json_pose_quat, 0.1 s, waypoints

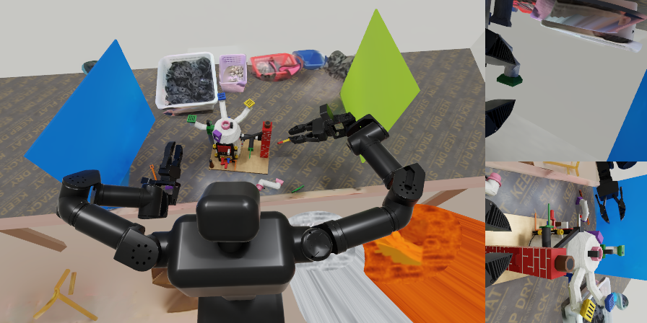R 483 -251 233, 13 86 -49, 99 -14 1, 25. L 474 246 203, 96 -16 24, -17 34 93, 41. Camera -167 -34 1178, 49 0 -87, -3 -100 -1
{"right": {"position": [0.483, -0.251, 0.233], "rotation": [0.327, -0.651, -0.567, -0.384], "gripper": 0.025}, "left": {"position": [0.474, 0.246, 0.203], "rotation": [0.672, 0.405, 0.465, 0.410], "gripper": 0.041}}

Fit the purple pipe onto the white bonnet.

{"right": {"position": [0.480, -0.254, 0.224], "rotation": [0.331, -0.654, -0.564, -0.380]}, "left": {"position": [0.469, 0.248, 0.205], "rotation": [0.672, 0.383, 0.497, 0.393]}}
